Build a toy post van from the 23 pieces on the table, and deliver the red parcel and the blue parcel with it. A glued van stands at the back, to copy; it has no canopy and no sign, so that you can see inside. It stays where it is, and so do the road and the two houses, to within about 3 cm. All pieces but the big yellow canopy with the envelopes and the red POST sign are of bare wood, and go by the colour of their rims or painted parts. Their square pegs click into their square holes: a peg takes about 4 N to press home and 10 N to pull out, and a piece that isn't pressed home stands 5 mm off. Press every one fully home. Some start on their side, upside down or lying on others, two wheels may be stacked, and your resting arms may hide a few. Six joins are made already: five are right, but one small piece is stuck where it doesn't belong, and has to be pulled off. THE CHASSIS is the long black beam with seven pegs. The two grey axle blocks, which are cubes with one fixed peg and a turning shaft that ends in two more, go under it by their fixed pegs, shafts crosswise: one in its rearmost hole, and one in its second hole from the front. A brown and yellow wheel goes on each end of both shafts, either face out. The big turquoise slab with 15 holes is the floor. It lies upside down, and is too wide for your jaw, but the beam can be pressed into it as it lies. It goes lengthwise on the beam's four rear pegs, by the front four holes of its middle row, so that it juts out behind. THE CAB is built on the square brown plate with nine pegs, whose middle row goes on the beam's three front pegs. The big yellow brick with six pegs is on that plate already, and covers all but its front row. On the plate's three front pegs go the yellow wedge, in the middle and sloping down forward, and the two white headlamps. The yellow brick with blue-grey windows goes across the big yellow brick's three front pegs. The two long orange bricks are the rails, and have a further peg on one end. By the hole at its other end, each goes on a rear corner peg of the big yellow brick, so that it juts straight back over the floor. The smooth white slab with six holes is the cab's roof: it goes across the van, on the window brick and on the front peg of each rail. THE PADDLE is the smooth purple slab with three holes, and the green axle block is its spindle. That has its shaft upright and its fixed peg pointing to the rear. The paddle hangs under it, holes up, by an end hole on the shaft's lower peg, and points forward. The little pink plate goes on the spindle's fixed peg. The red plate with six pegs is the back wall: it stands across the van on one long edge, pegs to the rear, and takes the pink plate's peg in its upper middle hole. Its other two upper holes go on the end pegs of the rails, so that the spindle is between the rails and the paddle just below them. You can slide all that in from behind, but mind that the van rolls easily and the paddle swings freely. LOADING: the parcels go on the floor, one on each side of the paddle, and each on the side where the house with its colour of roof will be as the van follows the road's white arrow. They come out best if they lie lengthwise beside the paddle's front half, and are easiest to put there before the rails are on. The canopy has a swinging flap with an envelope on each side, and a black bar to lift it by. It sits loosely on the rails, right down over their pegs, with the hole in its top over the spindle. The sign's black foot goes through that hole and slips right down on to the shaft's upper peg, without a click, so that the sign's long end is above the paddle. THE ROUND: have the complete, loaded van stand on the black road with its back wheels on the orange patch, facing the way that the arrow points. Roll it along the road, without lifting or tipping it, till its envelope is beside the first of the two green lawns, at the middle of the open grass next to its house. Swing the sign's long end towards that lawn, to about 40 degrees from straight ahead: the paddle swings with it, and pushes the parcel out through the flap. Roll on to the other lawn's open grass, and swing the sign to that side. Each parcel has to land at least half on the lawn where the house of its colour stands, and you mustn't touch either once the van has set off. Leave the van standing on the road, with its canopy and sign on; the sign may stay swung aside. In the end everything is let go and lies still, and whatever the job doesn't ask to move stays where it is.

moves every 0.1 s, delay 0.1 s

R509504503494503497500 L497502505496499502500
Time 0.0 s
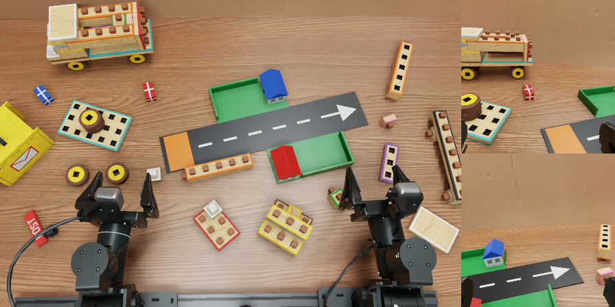C570 R572678307494504600599509506094 L452678305506506600600493495094

R518507506487505494500 L493504509491499505500
R532509511478508490464 L486506518484498509481
R540501513474508487464 L482495524482498513481
R546501516470506485483 L479488532478501516490
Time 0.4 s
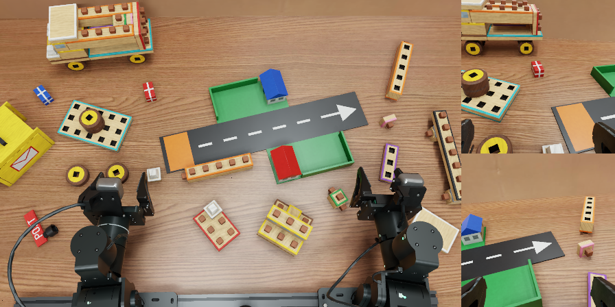C570 R582686309505532595600504493059 L447687309501529596600497500076

R548502518467504485500 L476489537475503519500
R551501521466501486500 L472493542470507520500
R555501522466500487500 L470495545468509520500
R559501523466498489500 L467493548469512518500
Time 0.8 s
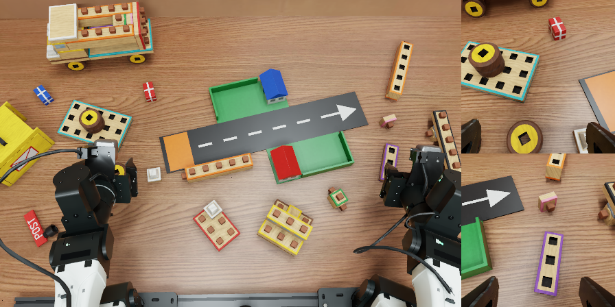C570 R597694313511572569599494490059 L440692319498568573599510494075

R562503522464497491500 L466493549470513517500
R562501523467495494500 L465492549473515514500
R561503523469494496500 L466495547474515512500
R557504521472493499500 L467496544476515509500
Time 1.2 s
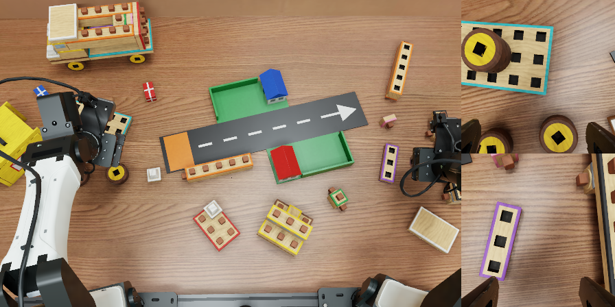C570 R614700318508595530600493497059 L432696331499592538596512474075

R554504520474493502500 L469497542478515507500
R547506518480494503500 L471497539481514504500
R541510516485495502500 L473498536484513503500
R527511511492496500500 L477502531488512502500
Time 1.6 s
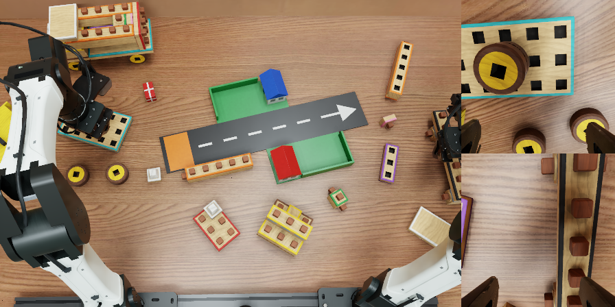C570 R627704323499600501600501503059 L425698342501600508591502459075

R518511507497497499500 L480506527491510501500
R511504503 L485509518495507501500
R510498504 L489511513499504501500
R509496504 L492505507501503501500
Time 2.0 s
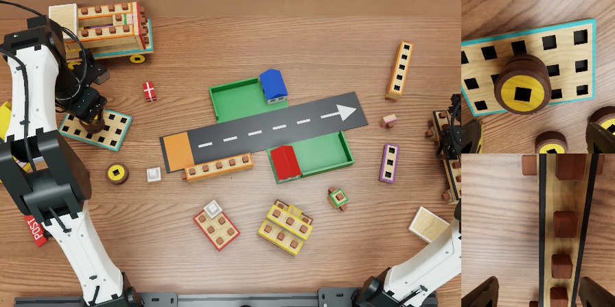C570 R629708323498600497600503506059 L421702347502600497588497452075

R509496504 L493500507502502502500
R509497504 L494498506502501502500
R509497504 L494498506
R507498502 L495498506
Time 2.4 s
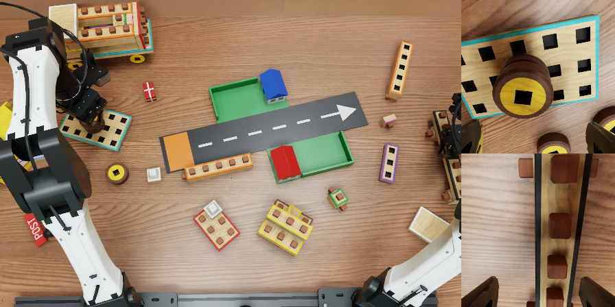C570 R630707324499600498600501506059 L421703347502600497587497451075

R504499501 L495498506
L495498506
L496499504
L497500503
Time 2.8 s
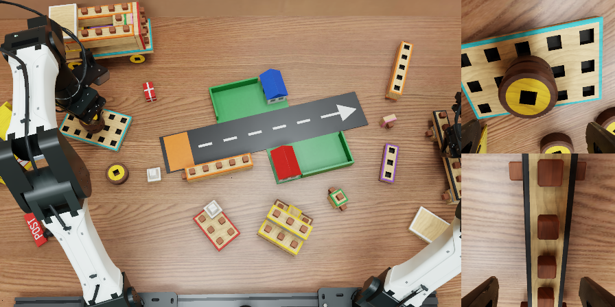C570 R631707324499600498600501506059 L420702348501600498587498451075

L499500502
hold
hold
hold
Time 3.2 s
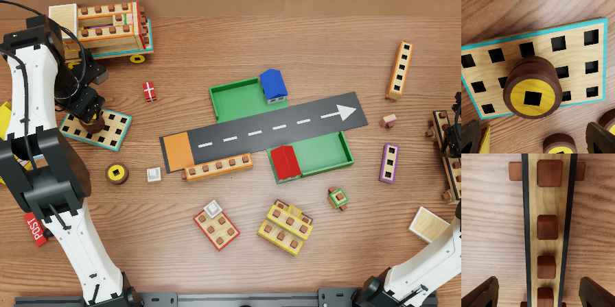C570 R631707324500600498600501506059 L420702348501600498587499451075

R502507500501500499500
R504514501
R502515498
R498520494498499501500
R496520494
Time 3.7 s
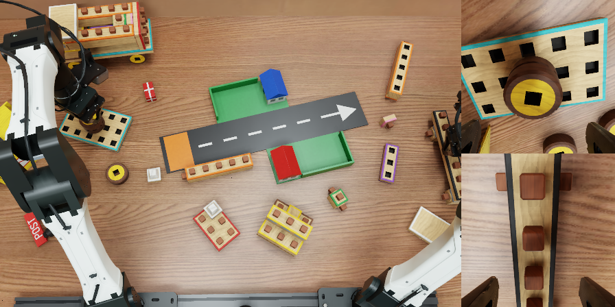C570 R634709326502600501600498506059 L420702348501600498587499451075

R496520495
R496519494
R496517494498500501500
R495516493
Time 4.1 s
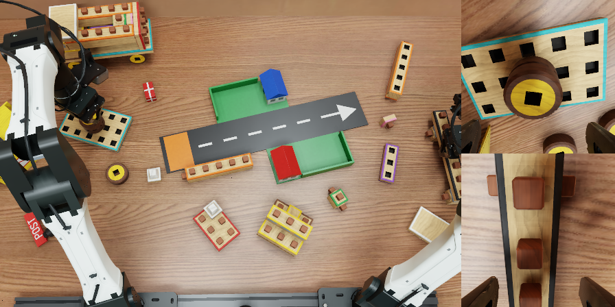C570 R634713326502600502600498507059 L420702348501600498587499451075

R495516493
R495516493
R495514493
R495511493
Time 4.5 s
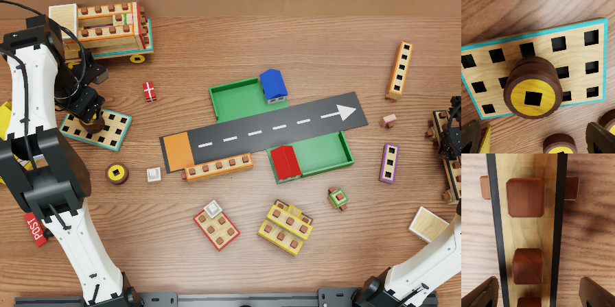C570 R634715326503600502600497507059 L420702348501600498587499451075

R495509493
R495508493
R495508493
R495508494
R496505495
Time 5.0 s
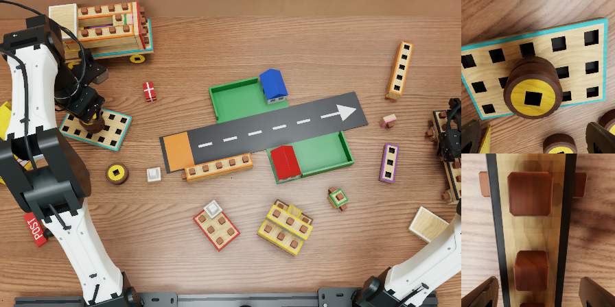C570 R633717325502600500600498507059 L420702348500600498587499451075

R498503498
R499501499
hold
hold
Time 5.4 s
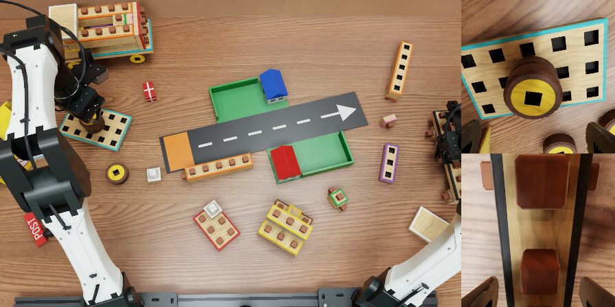C570 R633717325501600500600499507059 L420702348500600498587499451075

R497499499
R495497498
R495496499
R497493501
R499492503501500499460
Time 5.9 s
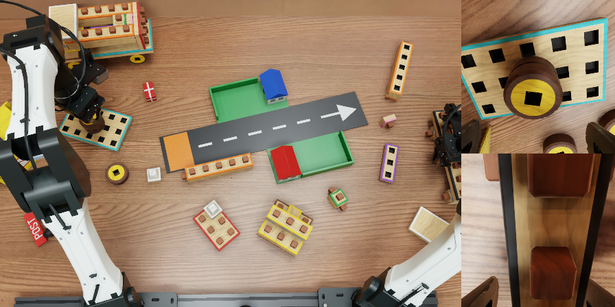C570 R632719323500600498600500507059 L420702348500600498587499451075

R499492503502500499460
R500492503502500499462
R499492503502500499471
R499492503502500499471
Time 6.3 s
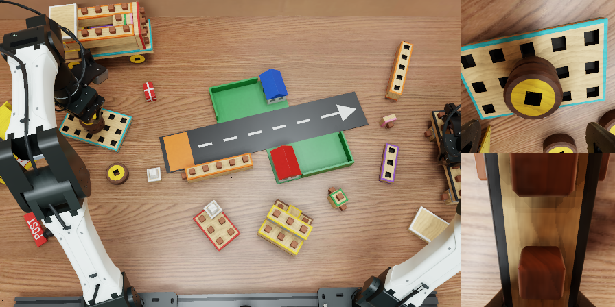C570 R632719323501600498600500507030 L420702348500600498587499451075

R500492502502500499471
R500492502
R500493502
R500495502
R499498501
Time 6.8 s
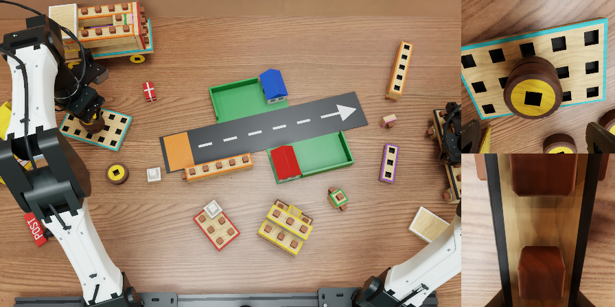C570 R632717324502600499600498507030 L420702348500600498587499451075

hold
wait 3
L500508502502500499500
L501514503503500499500
L503515497
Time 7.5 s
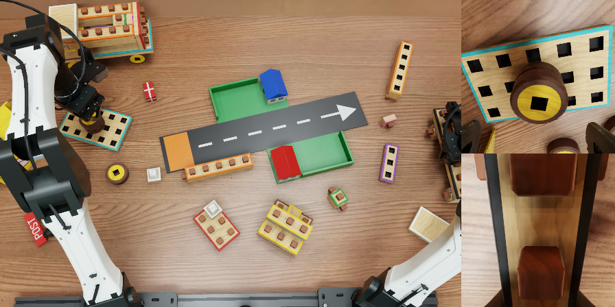C570 R632717324502600500600498507030 L419704351499600504587503451075

L505516491497500498500
L504514494
L504514494499501498500
L504514493
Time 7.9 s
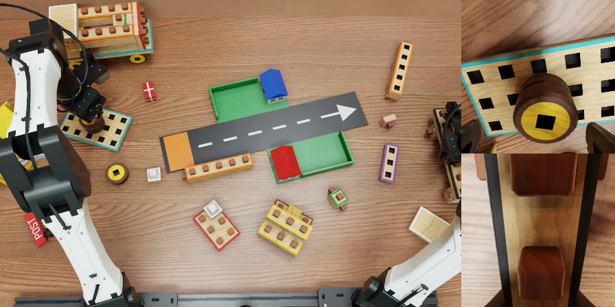C570 R632717324502600500600498507030 L419707352499600504587503451075

L505513491497501497500
L505511492498501498500
L504513493498501498500
L505514491497500497500
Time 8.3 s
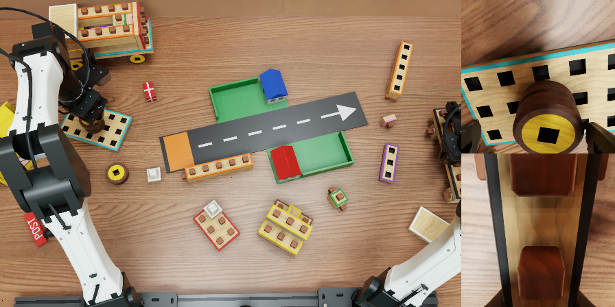C570 R632717324502600500600498507030 L419710352499600505587503451075

L505510491497500497500
L505509491497501497500
L505508491497501497500
L505508491497501497500
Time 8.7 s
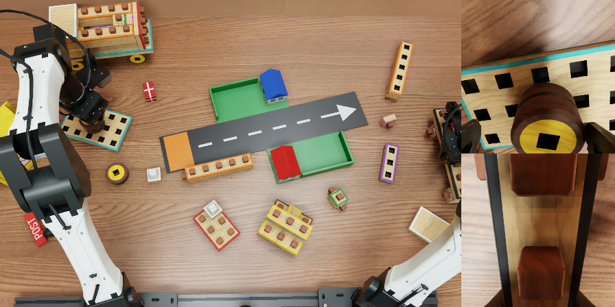C570 R632717324502600499600498507030 L419711352499600505587503451075

L505508491497501497500
L505508491497500497500
L503505494
L502502497
hold
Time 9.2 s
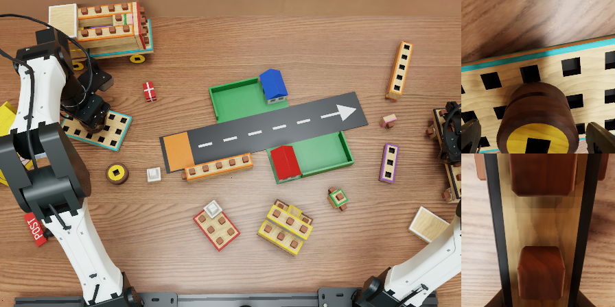C570 R632717324502600500600498507030 L420713350501600502587500451075

hold
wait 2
L499497498
L498495496
L499495497
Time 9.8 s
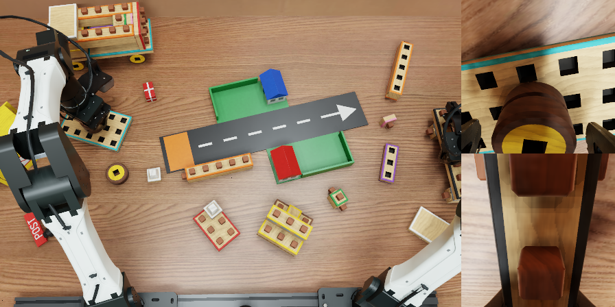C570 R632717324502600500600498507031 L420714349502600501587499451075

L499494499
L499492500501501501460
L500492501502501501460
L499492501502501501460
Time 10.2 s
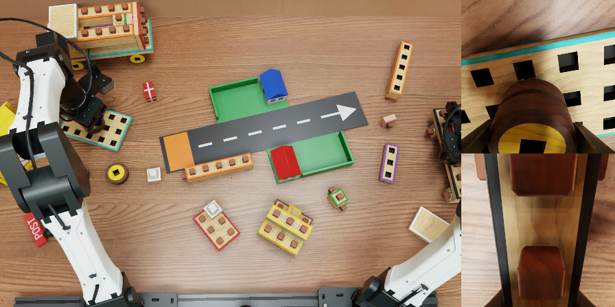C570 R632717324502600500600498507031 L420714348502600501587499451051

L499492501502500501460
L500492501502500501460
L499492501502500501460
L499493502
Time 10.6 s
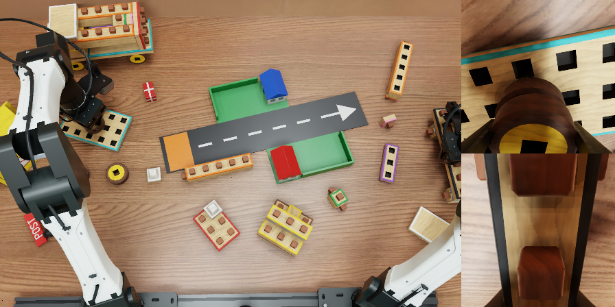C570 R632717324502600500600498507031 L420713348502600501587499450051

L499495502
L499498501
hold
hold
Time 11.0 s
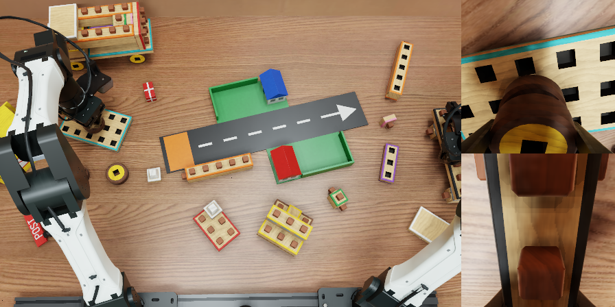C570 R632717324502600500600498507031 L420712348502600502587500450051

R500493500 L500493501
R499486500 L500486500
R487476500503498502490 L509475498504502501490
R476467503507496502490 L517466499508504502490
R454465504512492506490 L536463491515508503490
R434471500514489510490 L555469486519512503490
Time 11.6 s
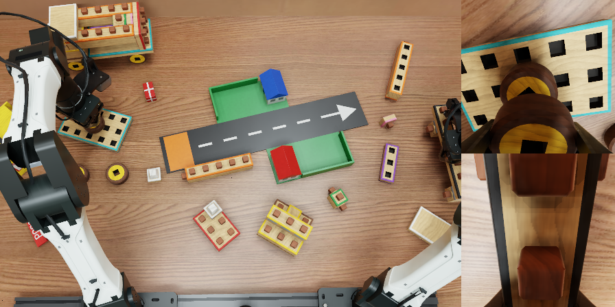C570 R626707323501600504599498511031 L422703347499599512586507449051

R423477499514487514490 L571475477519515501490
R420479501515486516474 L575477475519516499490
R420479502515486518474 L574478475520515496490
R419478502514485519474 L574479475520515494490
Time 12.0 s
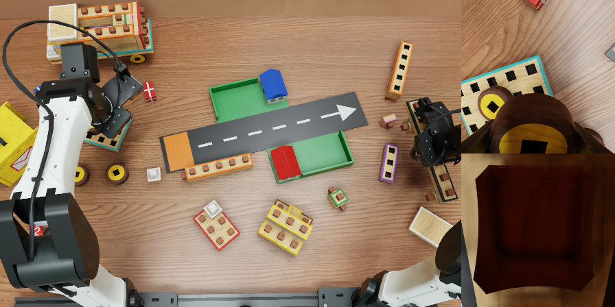C570 R600699321488598518596507527027 L445692341501592539574526438051

R419477501513485520490 L575480474519515492490
R419476501512485520490 L575481474518515491490
R418476500510484522490 L574481474517516489490
R418476499508484522490 L573482474517516487490
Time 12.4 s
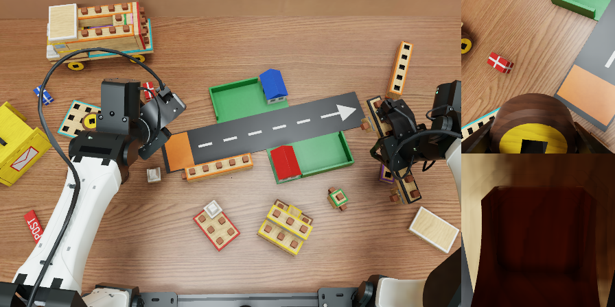C570 R575690320469591527587516546027 L470681333517577562563539433051

R418476498506484523490 L573482473516516486490
R418475497505484523490 L573483472514516485490
R429478497503486521490 L572484473513517484490
R440481496501488519490 L571485474512517484490
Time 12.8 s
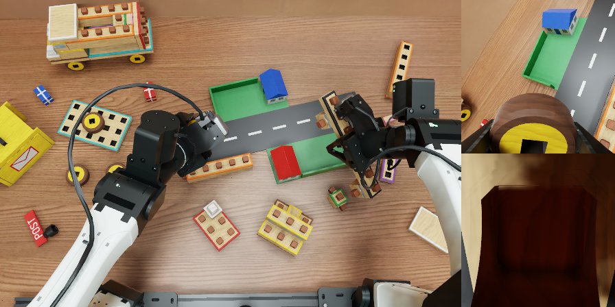C570 R550683320448581526572526564027 L495670325542554573556548432051

R464488497499493514490 L567489476509516485490
R480493499498496509490 L563493479507515486490
R491496502499499506490 L545503490502510491490
R494497503499499505490 L531516499497506496490
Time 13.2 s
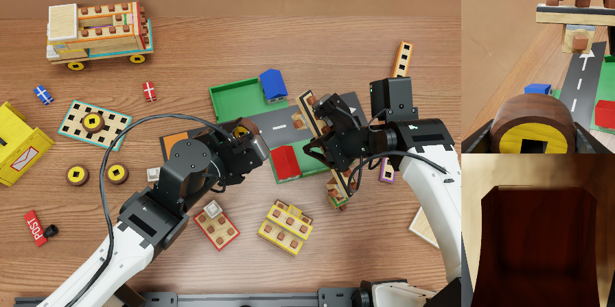C570 R542680318440577523567532567027 L515660319563531571552551431051

R495498503499499504490 L517522503494502500490
R495498503500499504490 L511519501494502501490
R496499503500499503490 L508514499495501501490
R497500503 L508513499496501501490
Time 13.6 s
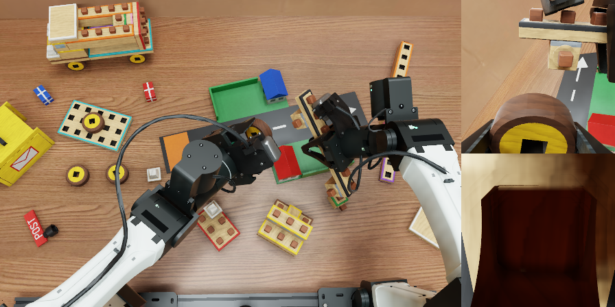C570 R541680319438575523565533568027 L517662320564531570552549430051

R499501502 L507513499496501501490
R500501502 L507513500496501501490
R500500502 L505510500496501500490
R500499502 L503506500
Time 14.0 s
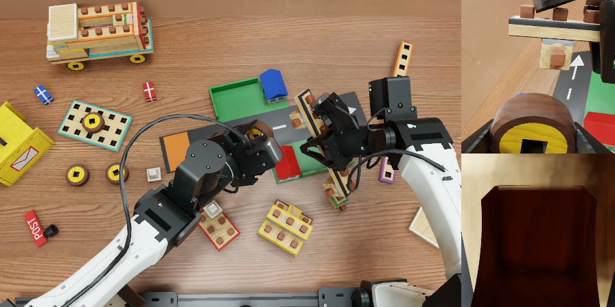C570 R540680319437574522565535568027 L519665320564534569551548428051

R501499502 L502501499
R501499502 L502500499
R500499502
R500498502
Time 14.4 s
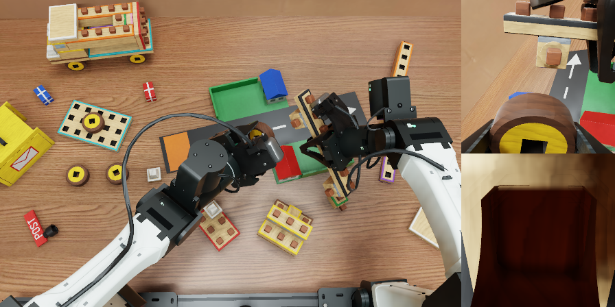C570 R540680319437574522565535568027 L519666319565535568551546428051

R500498502
hold
hold
hold
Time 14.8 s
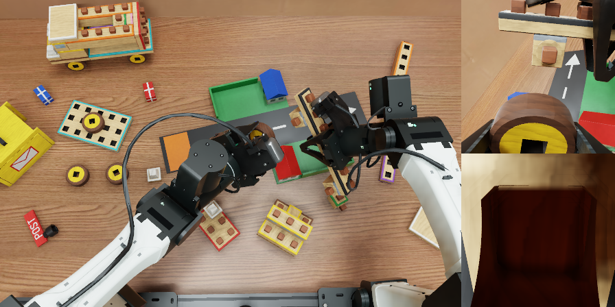C570 R540680319437574522565535568027 L519666319565535568551546427051

hold
L509497504500500498490
L517495506499500497490
L517493506499500496490
L515485508500499495490
L514482508501498494490
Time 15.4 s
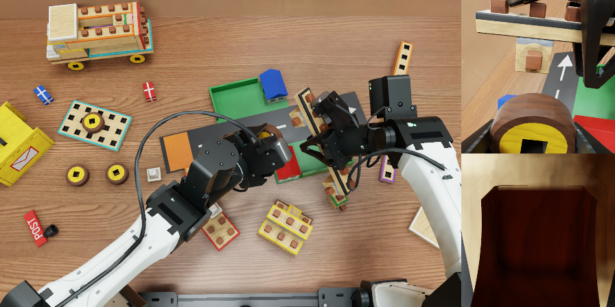C570 R540680319437574522565535568027 L524668320567536565550543425051

L514483508501498495490
L511486508501498496490
L508486509501497496490
L507487509502497497490
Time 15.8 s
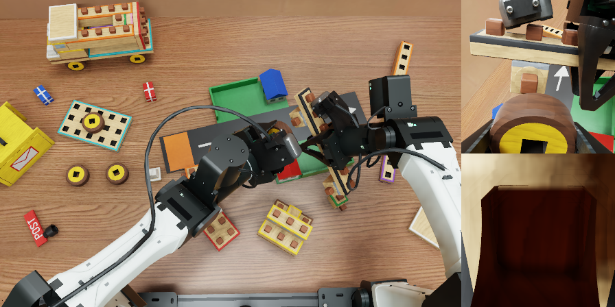C570 R540680319437574522565535568027 L528667320569535564551540424051

L508489508502497497490
L505489508502498498490
L504490508502498498490
L503489507502497498490
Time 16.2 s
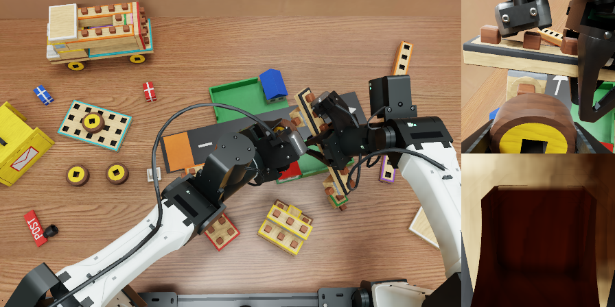C570 R540680319437574522565535568027 L530667321569534564551540424051

L503489507502497499490
L502489506503498499490
L500488506503498499490
L499490506502498499490
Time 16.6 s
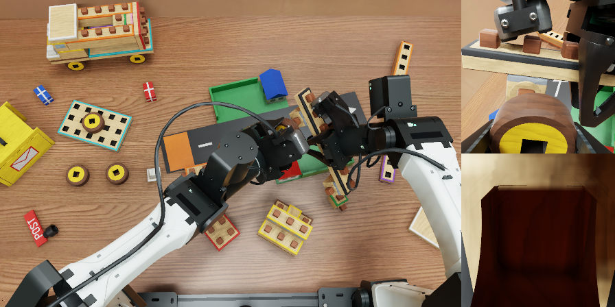C570 R541680319437574522565535568027 L531667321569534564551540424051

L499489506503498499490
L500489506503498499490
L499491505502498499490
L499494504
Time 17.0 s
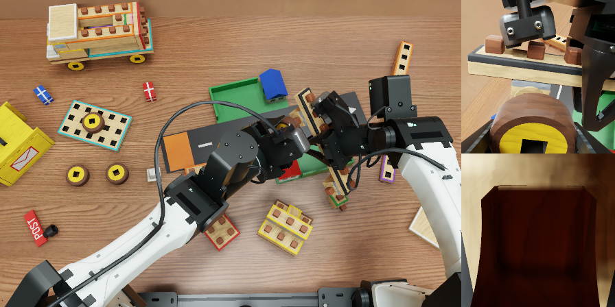C570 R541680319437574522565535568027 L532665322569533565552540425051

L499498502
hold
hold
hold
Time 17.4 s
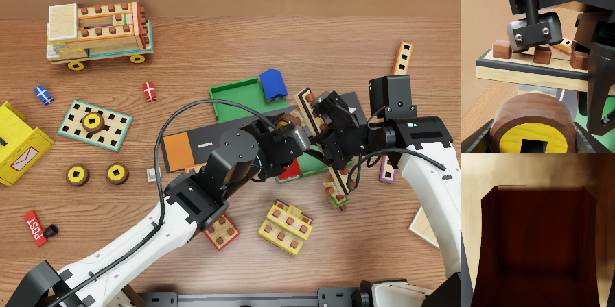C570 R541680319437574522565535568027 L531664323568532566553540425051

hold
L500501503500500499490
L500502505501500498490
L502503504
L501506503
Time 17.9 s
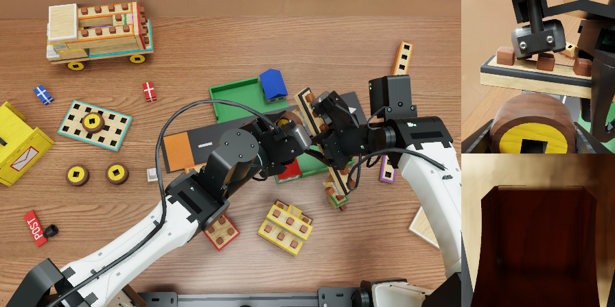C570 R541680319437574522565535568027 L532663324569529567554541426051

L500507502
L499504501
L499502501
L499502500
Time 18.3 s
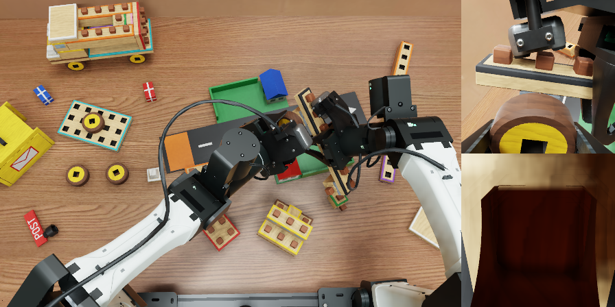C570 R541680319437574522565535568027 L532664324568530567554541426051

L498502500
L498502500
L499502500
L500502499
L500502499
L500502499
L500502499
L500502499
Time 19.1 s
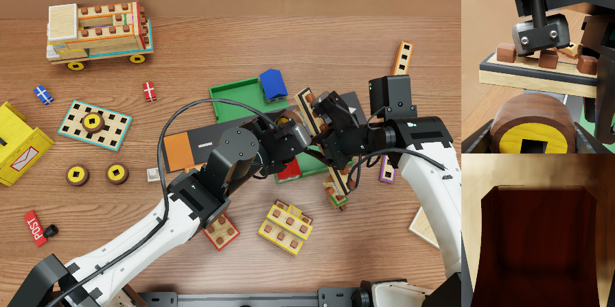C570 R541680319437574522565535568027 L532664325568530567554541426051

L500502499
L502502497
L504503495499501500490
L504503495
L503503496
L502503497
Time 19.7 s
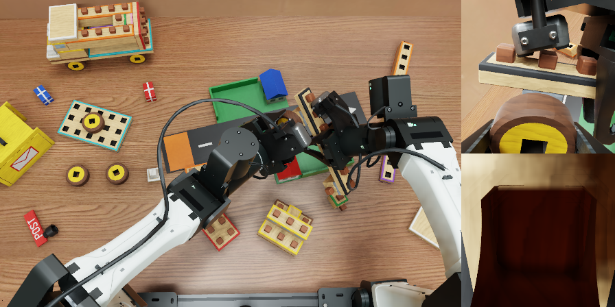C570 R541680319437574522565535568027 L532664324569530566554540426051

L503503497
L503503497
L502503497
L501503498
L501502499
L500502499
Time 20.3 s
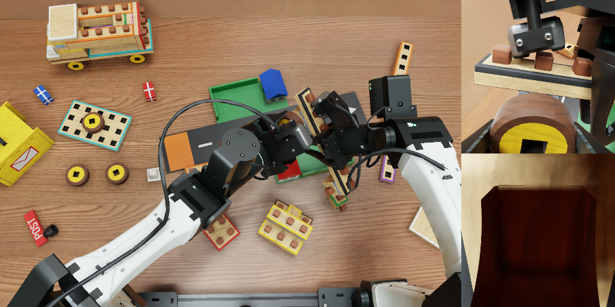C570 R541680319437574522565535568027 L533664324569530566554540426051

L500502499
hold
hold
hold
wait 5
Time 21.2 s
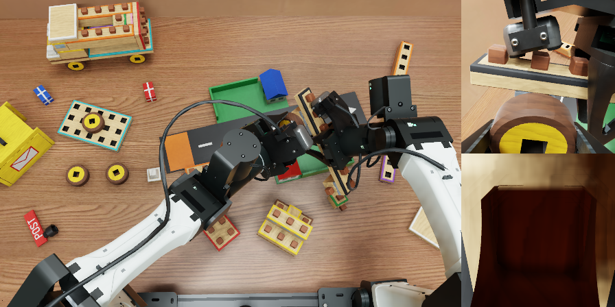C570 R541680319437574522565535568027 L533665323569530566553540425051

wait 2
L498500502
L496501505501499500490
L496500504
L497501503
L498500503
L498500503
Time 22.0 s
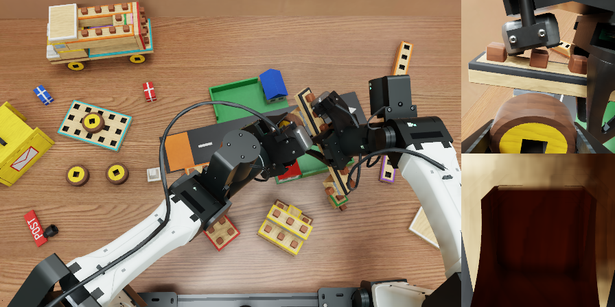C570 R541680319437574522565535568027 L533665323569530566553540425051

L498499503
L498499503
L498500503
L498499503
L498500502
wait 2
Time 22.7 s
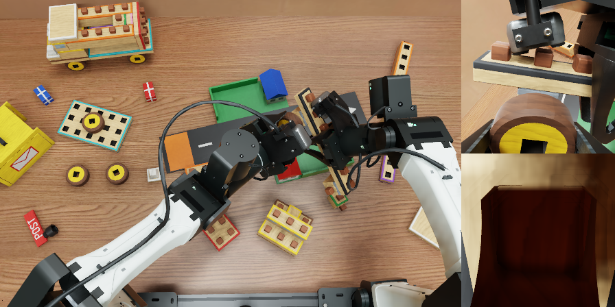C570 R541680319437574522565535568027 L532665324569530566554540426051

hold
L500500501
L501501501
L502501501
L502500501
L502500501
L502500501
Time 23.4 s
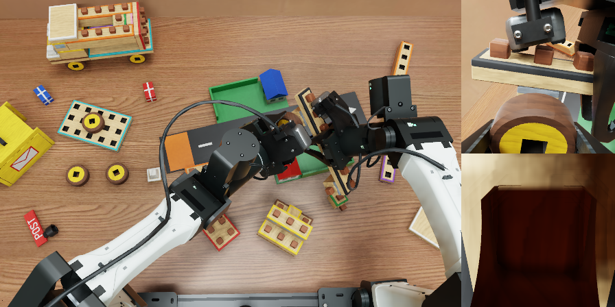C570 R541680319437575522565534568027 L533666324569530566554540426051

L503502501
L503503502499500501490
L503503501
R498499499 L502501501
